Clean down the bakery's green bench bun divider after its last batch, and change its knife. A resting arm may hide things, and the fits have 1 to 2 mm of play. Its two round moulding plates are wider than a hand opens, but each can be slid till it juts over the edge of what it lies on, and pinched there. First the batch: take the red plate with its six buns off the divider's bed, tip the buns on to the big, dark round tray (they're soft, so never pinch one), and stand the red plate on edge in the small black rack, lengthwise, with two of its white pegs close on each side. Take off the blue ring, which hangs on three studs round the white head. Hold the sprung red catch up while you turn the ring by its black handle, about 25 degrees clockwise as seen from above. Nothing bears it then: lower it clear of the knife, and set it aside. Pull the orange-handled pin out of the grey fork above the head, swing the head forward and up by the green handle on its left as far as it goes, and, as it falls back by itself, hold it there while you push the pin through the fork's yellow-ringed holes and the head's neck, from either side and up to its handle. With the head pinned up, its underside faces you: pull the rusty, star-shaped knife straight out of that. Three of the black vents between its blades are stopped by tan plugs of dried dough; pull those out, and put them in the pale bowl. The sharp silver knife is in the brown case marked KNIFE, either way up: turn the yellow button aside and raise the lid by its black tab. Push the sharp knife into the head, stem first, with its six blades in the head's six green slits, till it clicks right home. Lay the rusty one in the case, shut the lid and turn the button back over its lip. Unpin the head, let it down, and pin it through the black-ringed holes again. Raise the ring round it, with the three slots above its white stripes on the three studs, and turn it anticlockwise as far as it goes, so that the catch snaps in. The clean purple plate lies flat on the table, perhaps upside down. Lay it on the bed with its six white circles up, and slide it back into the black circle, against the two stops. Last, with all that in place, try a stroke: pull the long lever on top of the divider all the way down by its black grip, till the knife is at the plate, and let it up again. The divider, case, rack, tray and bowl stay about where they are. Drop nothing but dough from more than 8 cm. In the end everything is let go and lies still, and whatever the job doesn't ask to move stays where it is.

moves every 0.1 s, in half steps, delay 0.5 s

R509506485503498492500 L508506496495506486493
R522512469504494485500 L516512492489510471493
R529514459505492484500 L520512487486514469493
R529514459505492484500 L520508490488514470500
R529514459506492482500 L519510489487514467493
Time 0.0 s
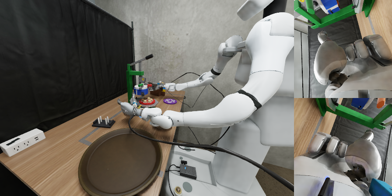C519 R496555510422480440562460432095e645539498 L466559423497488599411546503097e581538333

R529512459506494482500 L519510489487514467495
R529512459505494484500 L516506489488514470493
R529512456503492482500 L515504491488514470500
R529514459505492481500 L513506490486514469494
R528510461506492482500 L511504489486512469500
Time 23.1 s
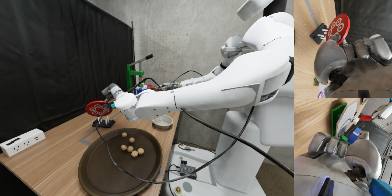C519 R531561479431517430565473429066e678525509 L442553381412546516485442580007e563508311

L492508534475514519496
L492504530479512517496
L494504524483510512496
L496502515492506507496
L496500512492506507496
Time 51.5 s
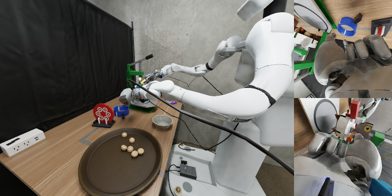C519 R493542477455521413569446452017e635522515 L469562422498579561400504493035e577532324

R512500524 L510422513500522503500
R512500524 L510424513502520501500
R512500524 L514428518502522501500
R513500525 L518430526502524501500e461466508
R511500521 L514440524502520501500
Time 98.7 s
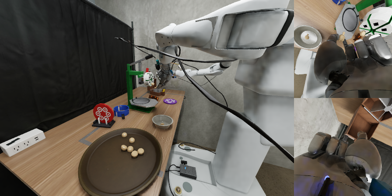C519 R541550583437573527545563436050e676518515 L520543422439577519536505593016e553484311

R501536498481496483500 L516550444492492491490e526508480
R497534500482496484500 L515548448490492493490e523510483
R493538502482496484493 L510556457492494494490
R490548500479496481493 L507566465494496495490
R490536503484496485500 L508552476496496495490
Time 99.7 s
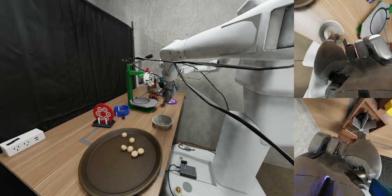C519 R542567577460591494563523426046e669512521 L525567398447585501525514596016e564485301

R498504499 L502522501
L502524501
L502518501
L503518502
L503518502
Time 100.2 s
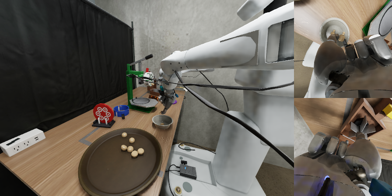C519 R541574578469594483566508425037e661511523 L525576397448585500525514596016e565489301

L503518502
L503516502e506522502
L502510501e506518502
L503504502
hold
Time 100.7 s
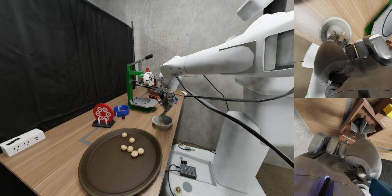C519 R541574578469594483566508425037e661511523 L525581397448585500524515596016e565492302

hold
hold
R502518497500500500491 L500500500500500500520
R504536495500500500491 L500500500500500500520
R505546494500500500493 L500500500500500500515
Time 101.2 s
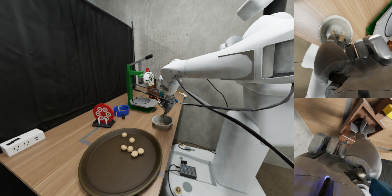C519 R541574577469594483566508425037e660512523 L525583397448586501524514596016e566495302

R504542495
R502530497 L500470500
R503522500 L500440503
R502518501 L492422504e501484496
R500510503 L490428523504504508500e499500502
R500504500 L491436544507508510500
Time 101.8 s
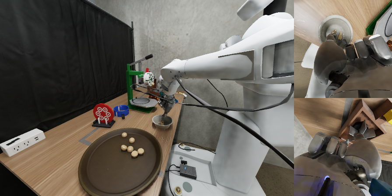C519 R541581577469593483566508425025e660514522 L526583397448586501524514596030e566494302

L500442553508508509500
R500500500500500500477 L497444556510508510500
R500500500500498500477 L496446558510510510500
L498448559510510510500
L496448560510510510500
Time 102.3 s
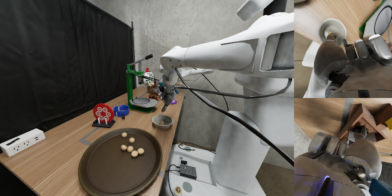C519 R541585576469593483566508425025e659515521 L525570400447585502525513596030e565493302

L498448562510510510500
L498446562510508510500
L499448560510508510500
L499448560510510510500
L500450558509510512500
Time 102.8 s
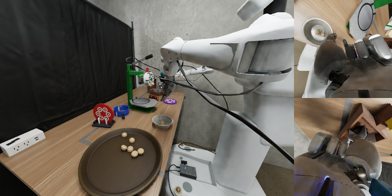C519 R541585576469593482567508426000e659515521 L525557413441580513531508595030e561495307

R500486500 L499450557509510512500
R500472500 L499450560510510510500
R499462502 L499450560510510510500
R498452503 L485468562507508508500e469490540
R498448503 L473486565505506506500e468492548
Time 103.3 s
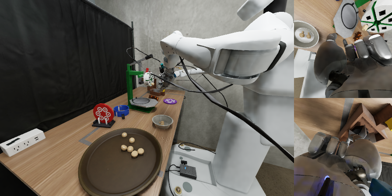C519 R541585576469593482567508426000e659515521 L524545428436573523538504593030e555497314

R496462502 L477496543
R497460500 L480510530
R500456497 L468522528
R497464500 L470524525
R496480502 L477520520
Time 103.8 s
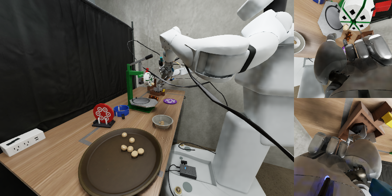C519 R542579576470594482567507426000e661513522 L522535442432565533544501590030e549498323

R500496500 L477516513e493492510
L481516511e494490505
R497496500 L488512503500500500494
R497496500 L494508498500500500494
R497496500 L498502499500500500472
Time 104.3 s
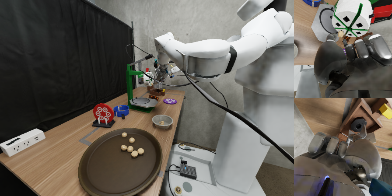C519 R541571576469594483567508426000e662510523 L515539450432564534545501589030e545499330

R499496502 L498502499500500500475
R499496502 L498502499500500500487
R499496502 L498500499500500500487
R500496500 L498500499500500500487
R500496500
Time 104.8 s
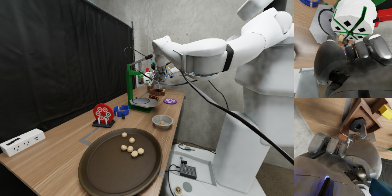C519 R541571576469594482567508426000e662510523 L512541452432564535545500589021e544498332

R499496502
R497496500
R497496500
R498496499 L507502498496498495490
L512502497494498488490
L520500493495502491490
L522500491
L519502492
L516502492e501490486
L513500493e502488484
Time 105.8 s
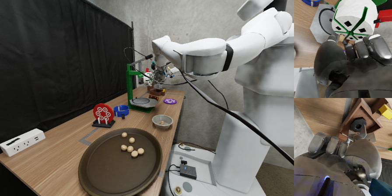C519 R541571576469594482567508426000e662510523 L513541451434568533545500590016e544497332

L513498493
L515498494
L513498493
L513498493
L508498496
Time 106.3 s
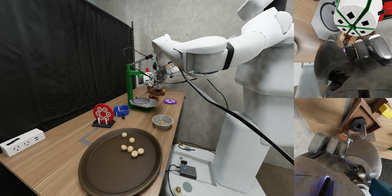C519 R541570576469593482567508426000e663510523 L517542449436569533545500589016e544496331

hold
hold
hold
R502486474508496503500 L502512474497496498490
R502472448515490507500 L506524446492492494490
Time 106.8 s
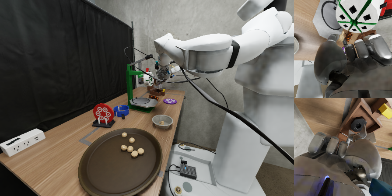C519 R541570576469593482567508426000e663510523 L520541448436569533546500589016e545495328

R504466430521484509500 L505534431489490491490
R505482454514490505500 L504522455494494495490
R507482455512490504500 L505522454494494495490
R506474449517488508500 L508526443493492492490
R504464432520484510500 L505532431490490493490
R504480455511490506500 L503522457494494495490
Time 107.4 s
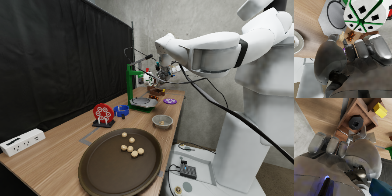C519 R541566570467593488569516430000e668509523 L521544441437572528542501591016e547495324

R505482454511492506500 L505522458494494495490
R505474448517490508500 L507526445493492492490
R504468430518484509500 L508532431489490491490
R506480456511490506500 L506520456494494495490
R506480456511492506500 L506522456494494495490
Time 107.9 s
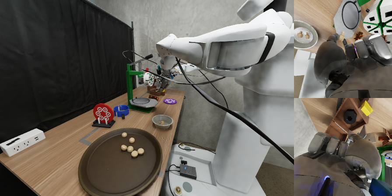C519 R542560557462592497575529440000e678507520 L522550428439577520536505593016e552493315

R505472448515490509500 L508528443493492492490
R504466430517484511500 L508534431490492490490
R506480456511490506500 L506520456494494495490
R503482457512490507500 L504528468495496496490
R502476446518488509500 L507542468496496495490e517516491
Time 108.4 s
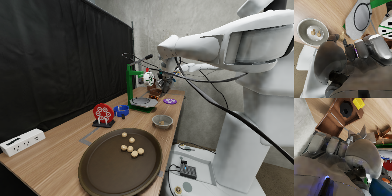C519 R543553545456590506578541452000e685507517 L524556415443581511530509595016e557490308

R501472433518486509500 L508552460495494494490e519518489
R501474430518486509500 L505556474496496495490
R498474430520484510500 L504558488
R498480433518486509500 L505554496
R496484434518486509500 L510556500
